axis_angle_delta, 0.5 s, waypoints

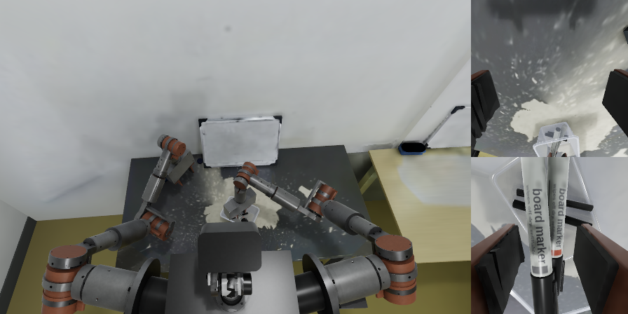R 361 -40 66, -1 0 -100, 57 -82 0, 35. L 520 212 142, 1 -14 -99, 79 -61 9, 72. Camera -132 -4 1270, 56 -2 -83, -3 -100 0

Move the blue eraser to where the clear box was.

right position: 0.1 0.0 2.9; rotation: 0.80 -0.48 -0.35 0.6
left position: 0.0 0.0 0.0; rotation: -0.44 -0.70 -0.56 0.6
